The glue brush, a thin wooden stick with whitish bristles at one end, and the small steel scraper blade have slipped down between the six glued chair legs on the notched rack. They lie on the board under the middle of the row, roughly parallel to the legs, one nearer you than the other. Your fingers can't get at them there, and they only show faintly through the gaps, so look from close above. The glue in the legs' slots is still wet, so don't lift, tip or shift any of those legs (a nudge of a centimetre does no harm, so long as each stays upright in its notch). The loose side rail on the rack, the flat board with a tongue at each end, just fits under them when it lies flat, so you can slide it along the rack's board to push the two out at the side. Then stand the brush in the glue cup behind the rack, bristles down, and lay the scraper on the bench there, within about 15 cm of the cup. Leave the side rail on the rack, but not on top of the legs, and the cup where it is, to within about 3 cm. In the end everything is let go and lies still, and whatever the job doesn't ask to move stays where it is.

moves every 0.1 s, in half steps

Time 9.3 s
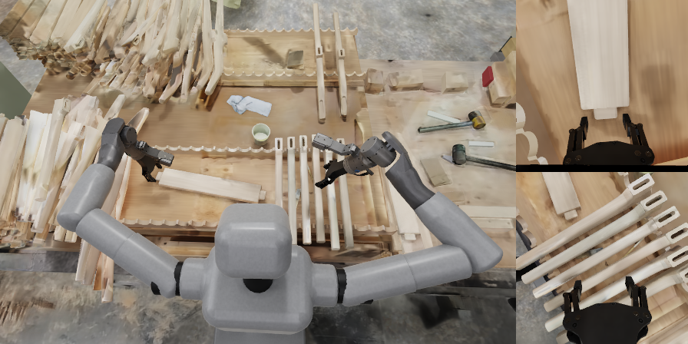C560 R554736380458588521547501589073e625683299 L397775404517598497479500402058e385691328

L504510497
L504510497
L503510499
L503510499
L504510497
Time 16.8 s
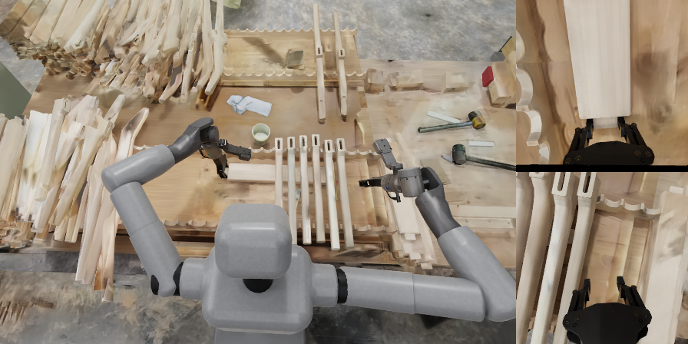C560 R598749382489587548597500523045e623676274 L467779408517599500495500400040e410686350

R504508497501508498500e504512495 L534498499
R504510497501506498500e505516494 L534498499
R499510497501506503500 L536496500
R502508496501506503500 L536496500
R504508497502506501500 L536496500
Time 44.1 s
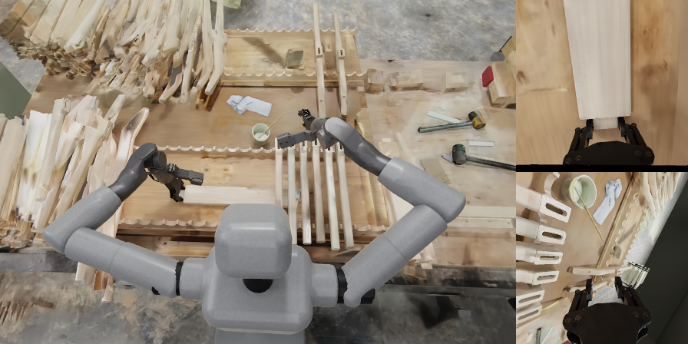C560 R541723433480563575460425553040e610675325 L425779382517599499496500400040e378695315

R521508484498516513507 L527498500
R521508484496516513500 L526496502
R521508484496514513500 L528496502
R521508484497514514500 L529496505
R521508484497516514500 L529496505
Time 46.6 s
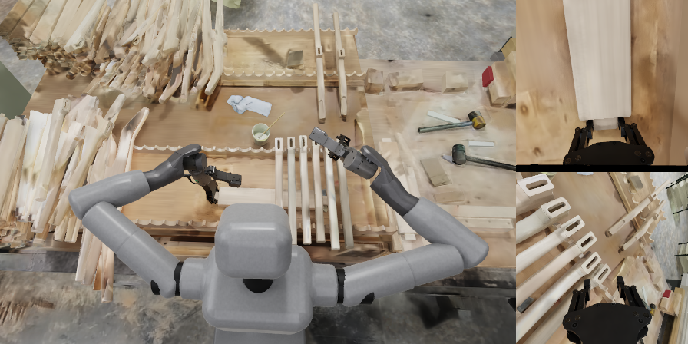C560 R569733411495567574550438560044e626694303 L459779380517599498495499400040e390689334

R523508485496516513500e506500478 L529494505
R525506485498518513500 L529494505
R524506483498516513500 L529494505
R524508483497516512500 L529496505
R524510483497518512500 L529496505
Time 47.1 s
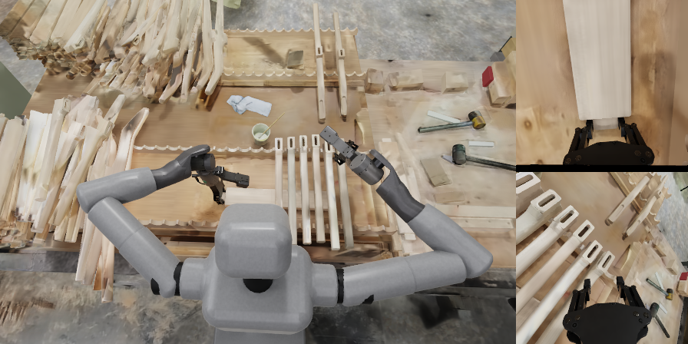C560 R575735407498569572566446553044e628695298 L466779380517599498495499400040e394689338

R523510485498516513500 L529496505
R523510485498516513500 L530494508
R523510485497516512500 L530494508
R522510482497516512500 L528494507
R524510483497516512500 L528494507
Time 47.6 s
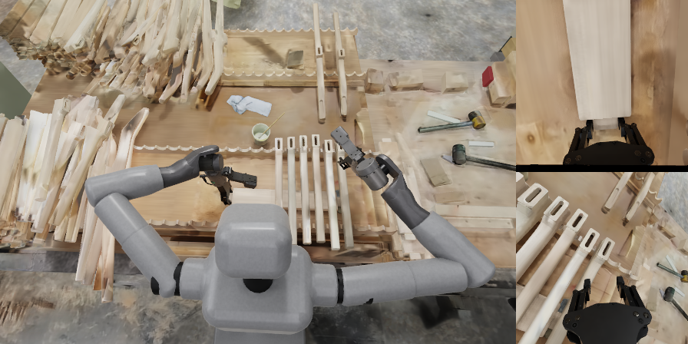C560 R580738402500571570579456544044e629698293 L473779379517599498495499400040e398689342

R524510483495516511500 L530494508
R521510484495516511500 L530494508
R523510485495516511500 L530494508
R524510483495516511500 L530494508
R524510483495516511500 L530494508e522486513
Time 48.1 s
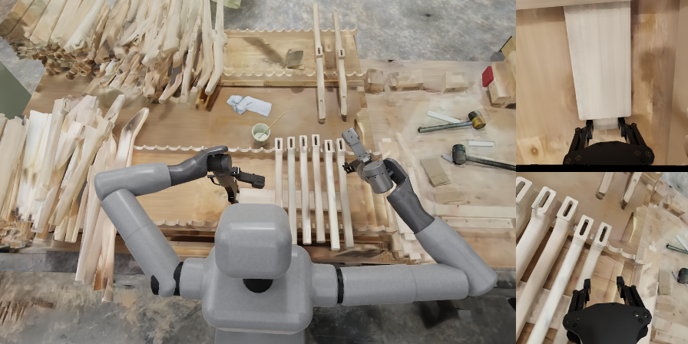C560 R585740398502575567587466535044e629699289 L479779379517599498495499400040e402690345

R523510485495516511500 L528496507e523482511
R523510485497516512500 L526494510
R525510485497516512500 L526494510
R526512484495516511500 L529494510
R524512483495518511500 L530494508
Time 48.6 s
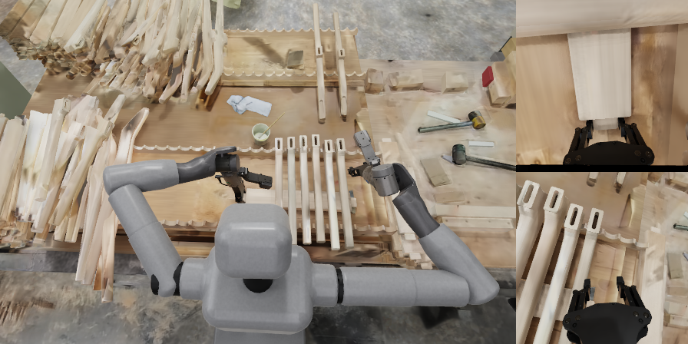C560 R590743393503578563594477525044e629701285 L485779379517599498495499400040e407688349

R524512483495518511500 L530494508e524486510
R524514483495516511500 L530494508e527480509
R526514484495516511500 L526494510
R526514484495518511500 L527494509
R524514483494518513500 L530494508
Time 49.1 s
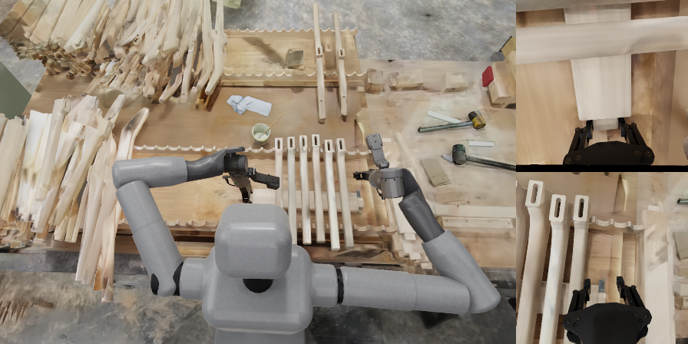C560 R595746388503582558599489510044e629703280 L493779378516599498495499400040e414686352

R524516483494516513500 L531494509
R526514484495516511500 L531492509e530480508
R522518482494514508500 L521492508503500499487e523472502
R520520483493512505500 L505494512504500500487
R518522482492512507500 L498494513503498499488
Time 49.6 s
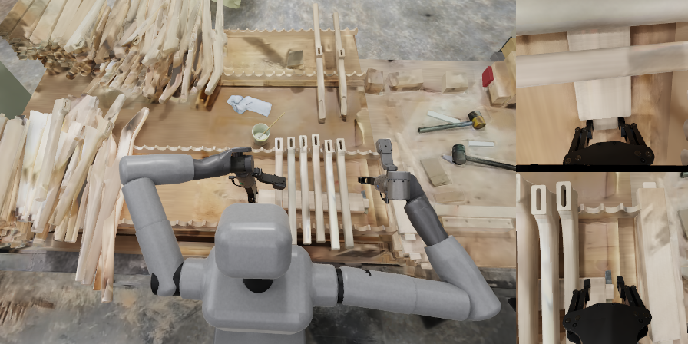C560 R599749384502585553600498499044e629704276 L497779378517599498495498400040e418684353

R518522482492510507500 L498494513
R517524484492506503500 L498492513e507476495
R514528485493502501500 L498492513e510470494
R511530483493502501500 L497492512
R511530483491502500500 L497492510
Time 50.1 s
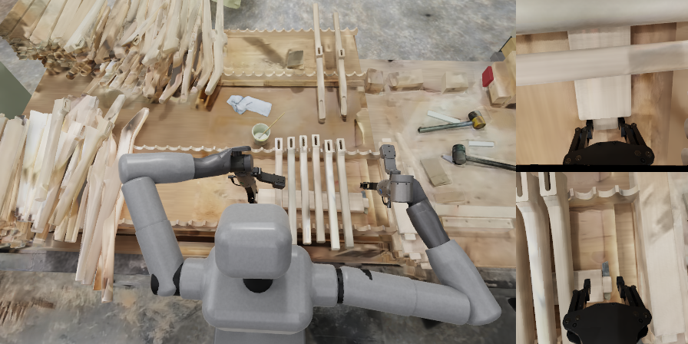C560 R602755380501588548600501496044e629704274 L497779378517598498495499400040e419680352

R510528485492502498500 L498492508
R510528485492500498500 L497494505
R508518488 L486494506e498478490
R504508495 L475494506e492474485
R504504500 L469496505
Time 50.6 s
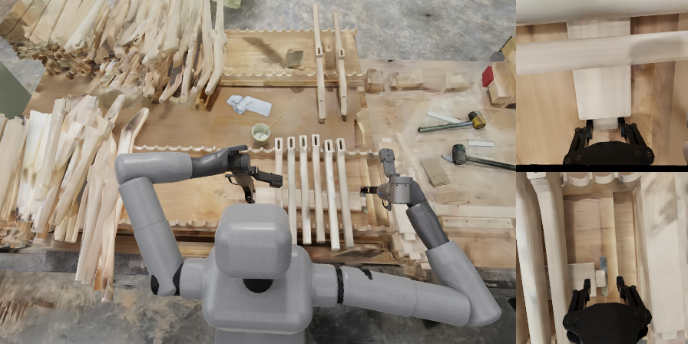C560 R603759377502590544600500496044e629704273 L494778379517598499496499400040e418678351

R504504500 L470498503
R503504499 L470498503
R503502499 L468498502
L469498500
R503502499 L470498501
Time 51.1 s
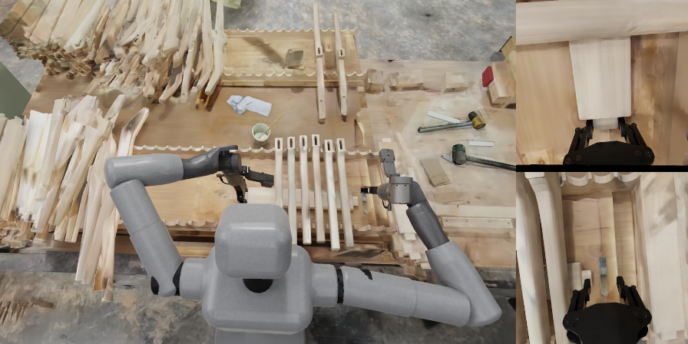C560 R603759377502590544600500496044e629704273 L487778380517598499496500400040e413677348

L482498500
L493498501500500500514
L498498499500500500508
L500498500500500500505
hold
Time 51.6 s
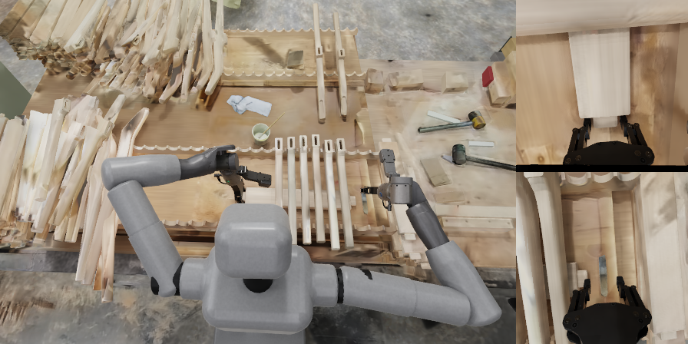C560 R603759377502590544600500496044e629704273 L485778380517599499496500400048e412677347

hold
hold
R501508498497500501500 L496490498500502500509
R499514497 L494482499500502500509
R499516497 L493478501501500498506
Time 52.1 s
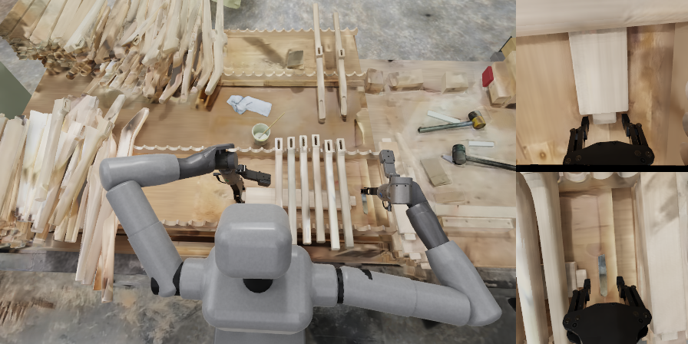C560 R604761377502590543600500496044e629704273 L484776380517598499495500400055e411675346

R498514499497500501500 L493482501
R497512496 L494484499
R498512499 L496484500
R498510499 L495486502
R497510496498500499500 L495488502
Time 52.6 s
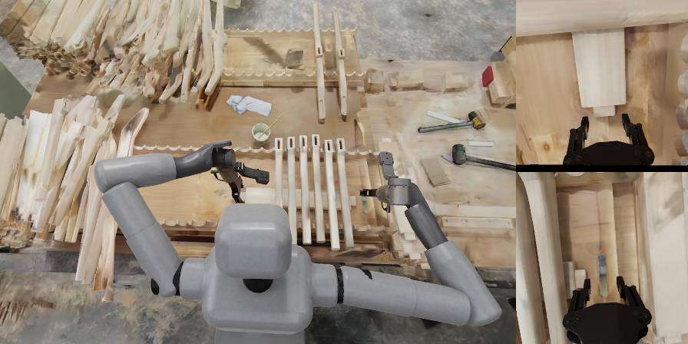C560 R604764376502591542600500495044e629704273 L483772380518598499495500400056e410673344

R497508496 L496488500
R496508498 L496488500
R497506501497500501500 L496490500
R496506500e502488505 L496492500
R500506500 L496494500
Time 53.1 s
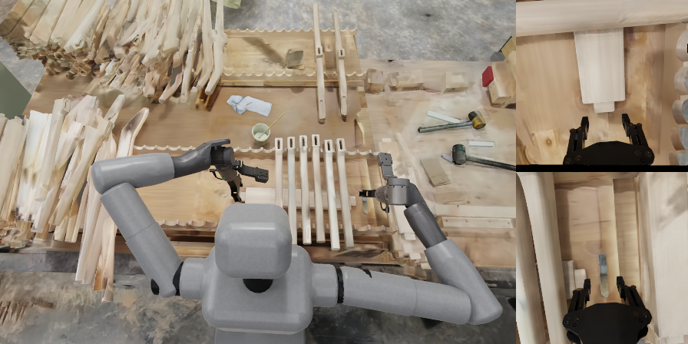C560 R603766376502592540600500495044e629703274 L482770380518598499495500400056e409672343

R499508497 L496494500
R498504499 L496494500
R497502501 L496494500
R498502499 L496494498
R498504499 L496494498
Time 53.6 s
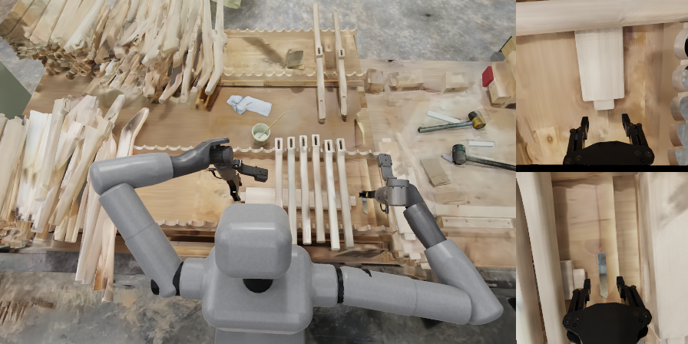C560 R604767376502592540600500495044e629703274 L482768380518598499495500400056e409671342

R498504499 L496494498
R498504499498500499500 L496494500
R498504499 L496494500
R497504501 L497494501
R497504501 L497494501
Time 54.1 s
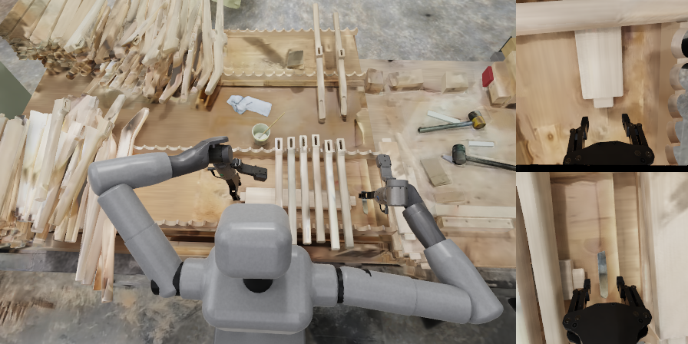C560 R604768375502592539600500495044e629703274 L481767380518598499495500400056e408671341

R497504501 L497496501
hold
hold
hold
hold
L468478516504502497489
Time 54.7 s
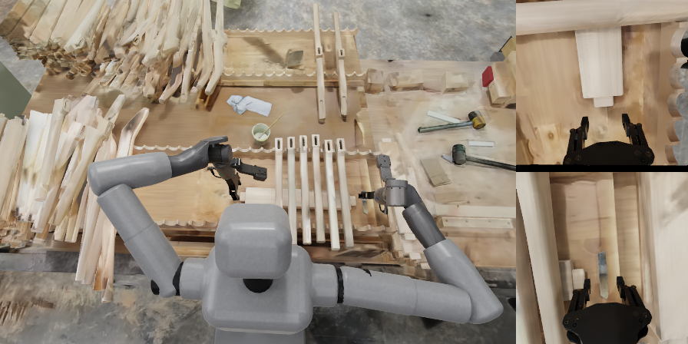C560 R604769376502592539600500495044e629703274 L480766380518598499494500400054e407671340

L438456532508502493489
L422440542512502490492
L417438542512502490500e427522440
L415436546511502487500e430534443
L420436546510502485500
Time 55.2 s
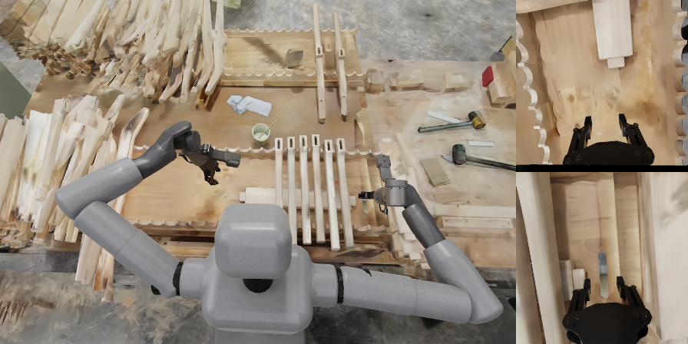C560 R603769376502592539600500495044e629703274 L460752390526596506491509401045e392673327

L417436546511502487500
L415436547512502488500
L418440545512500488500
L424444541510500489500e476526477
L456468525505500494500e486518491
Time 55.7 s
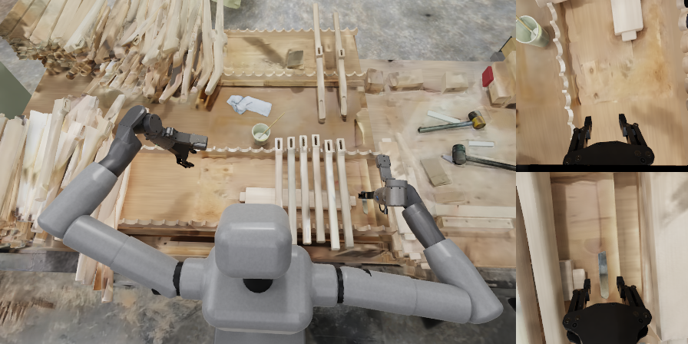C560 R603769376502592539600500495044e629703274 L441738400535593514490518402045e384678318

L488488512
hold
hold
hold
R502512501497500501482
R501524503497498501482
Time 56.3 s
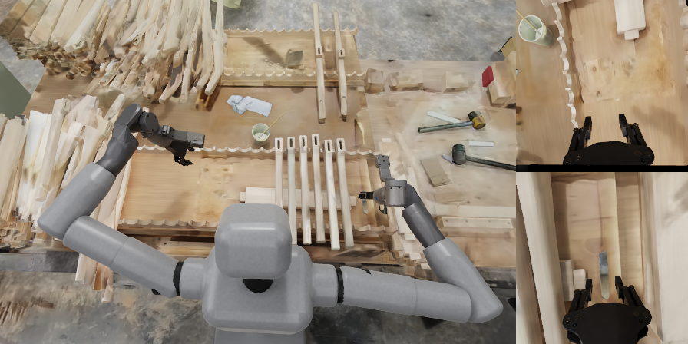C560 R603770376502592539600500496034e629703275 L440737401536592514490519402045e384679318

R505530504497500501488
R504526502
R504526502496500500500
R504528502
R505530504
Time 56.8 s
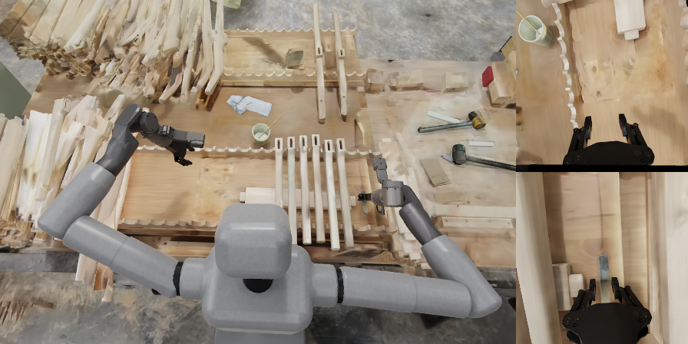C560 R603777377501593537600500496027e629702278 L440737401536592514490519402045e384679318

R505524503497500501500
R504514500
R504508500
R503508499
R503508499
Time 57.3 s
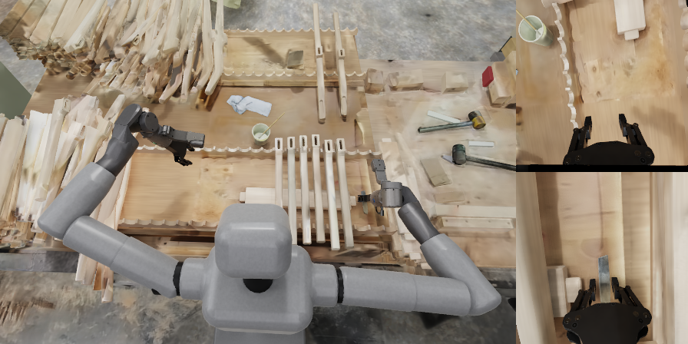C560 R604780377501593536600501497027e629702279 L440737401536592514490519402045e384679318

R503506499
R503506499
R502506496498502499474
R502506496498502499474
R501504498498500499484
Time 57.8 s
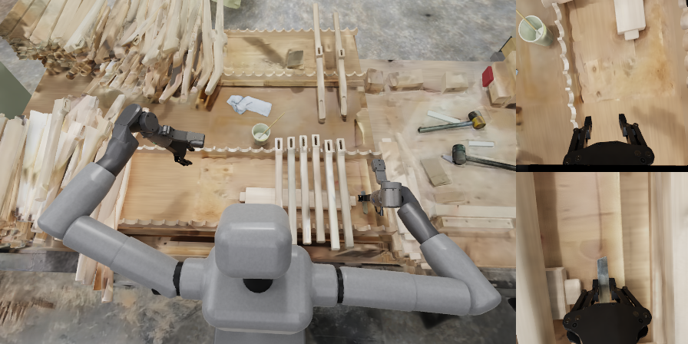C560 R604780377501593537600500496018e629702279 L440737401536592514490519402045e384679318

R502504496498500499484
R502504496497500501484
R502492496
R502482496
R503468504
R502460510
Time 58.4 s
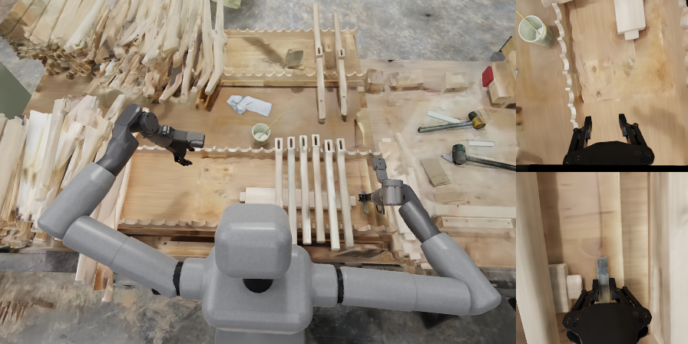C560 R604777377501594534600501496018e629702279 L440737401536592514490519402045e384679318

R500446518510500498490
R500436522514500498490
R495426524516494499490
R493420528518488500490
R490420531515486501490
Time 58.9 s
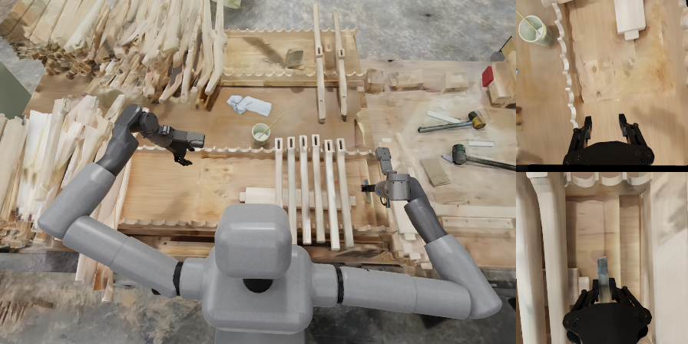C560 R602761382499590544600500502018e629703277 L440737401536592514490519402045e384679318

R490426531513486500490
R494454522509492500490
R502480510
R504494502
R503494504
R501496503
R501496503
R502496501
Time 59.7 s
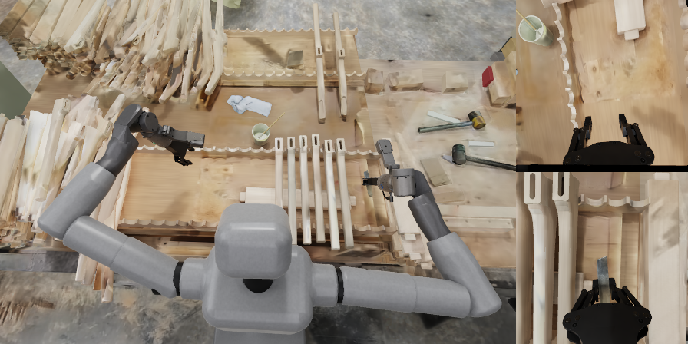C560 R601754385497587548600500507018e629703278 L440737401536592514490519402045e384679318

hold
hold
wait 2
R493500505e501498507
R473498518501494503490e502496523
R444496537502486505490e502492546
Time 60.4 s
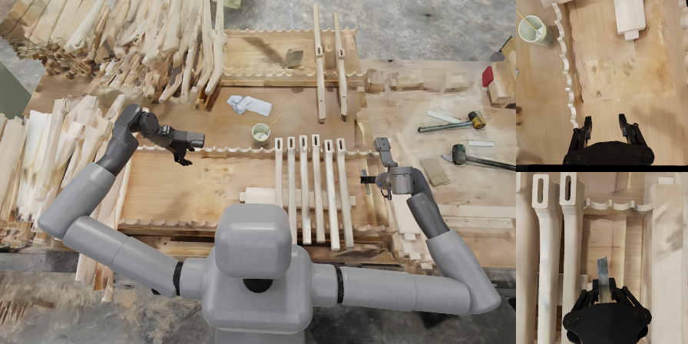C560 R597753387494587549600502510018e629702282 L440737401536592514490519402045e384679318

R416494553503478508490e500486569
R392494563503472508490e496480587
R372492567503468508490e486472602
R353488564504462506490e476464613
R339486557503458504490e463456618
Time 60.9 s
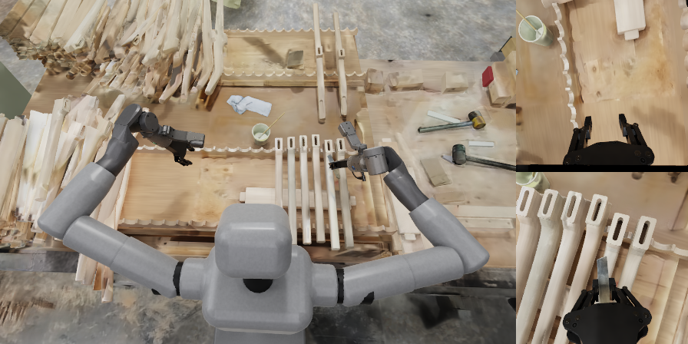C560 R566751403474585546592508537018e625695304 L440737401536592514490519402045e384679318

R331488546502458501490e448450619
R328490534503456499490e435446615
R329494521502454496490e424444605
R338498508501456494490e413442596
R350502498502458492490e407444581
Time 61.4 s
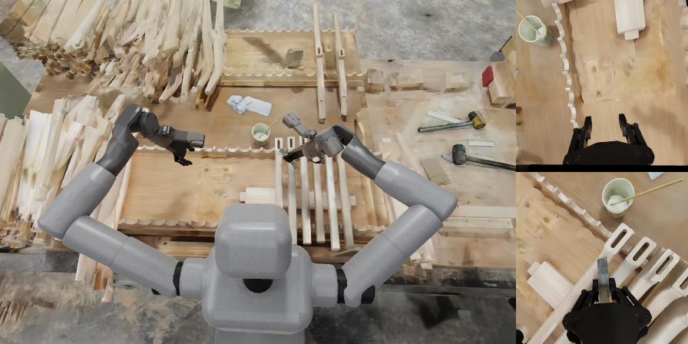C560 R523749408458585534571507570018e608682330 L440737401536592514490519402045e384679318

R368508489503460490490e406448565
R384512483503464488490e408452553
R405512480502468487490e416460539
R426512482501474489490e429468528
R449510486502482492490e447478518
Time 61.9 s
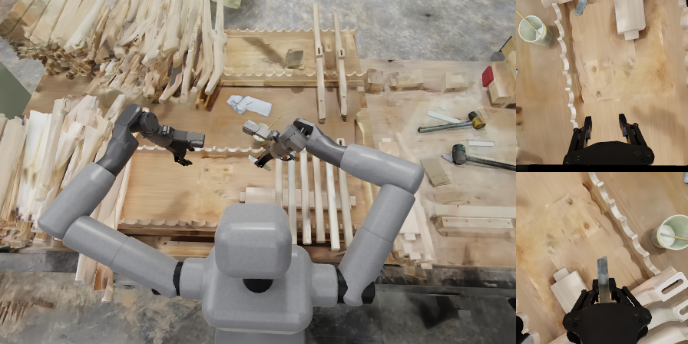C560 R498751403458588522549502587018e589672342 L440737401536592514490519402045e384679318

R470508492503490495490e469486509
R489504499e487494505
hold
hold
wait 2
R497514501499496497490
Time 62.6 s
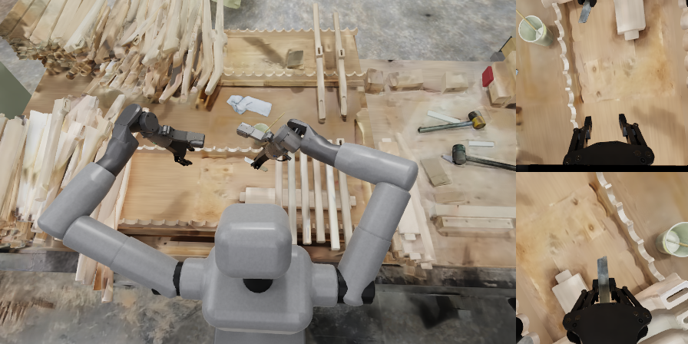C560 R495752403458588522547500588018e585671343 L440737401536592514490519402045e384679318

R496524503499494497490
R496532503499494497490
R496532503499496497490
R496532505497496496490
R496532505497494496490
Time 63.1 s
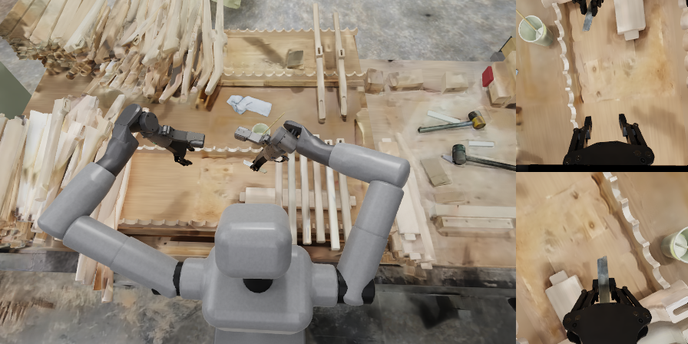C560 R494758404460590519542499591018e581673346 L440737401536592514490519402045e384679318

R496532505499494497490
R496532503498494499490
R496532503496494498490
R496534503497496496490
R496534505499496497490
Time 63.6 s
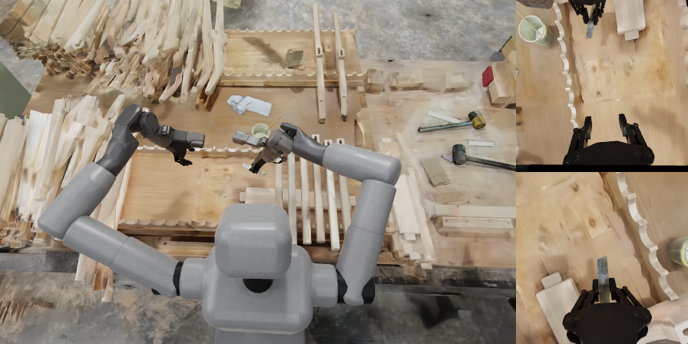C560 R493765405461590516537500593018e578676348 L440737401536592514490519402045e384679318

R496532503499494497490
R496532503497494496490
R496532505497494496490
R496532505499494497490
R496530503499496497490
